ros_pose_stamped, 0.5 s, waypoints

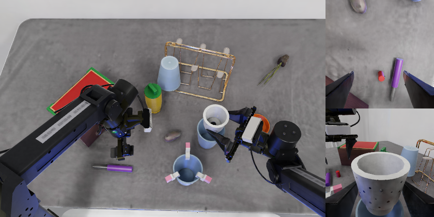R 304 -130 163, 49 86 -14, 87 -49 0, 62. L 265 124 111, -4 -14 -99, -99 -9 5, 76. Camera 1 -6 864, 44 3 -90, 2 -100 -3
right_pose: {position: {x: 0.3038, y: -0.1298, z: 0.1629}, orientation: {x: -0.654, y: -0.380, z: -0.566, w: 0.329}}
right_gripper: {position: 0.0623}
left_pose: {position: {x: 0.2649, y: 0.1236, z: 0.1110}, orientation: {x: 0.738, y: -0.671, z: 0.034, w: 0.066}}
left_gripper: {position: 0.0759}

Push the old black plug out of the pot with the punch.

right_pose: {position: {x: 0.3038, y: -0.1298, z: 0.1630}, orientation: {x: -0.654, y: -0.379, z: -0.566, w: 0.329}}
right_gripper: {position: 0.0213}
left_pose: {position: {x: 0.2100, y: 0.1343, z: 0.0792}, orientation: {x: 0.693, y: -0.718, z: -0.050, w: -0.048}}
left_gripper: {position: 0.0758}
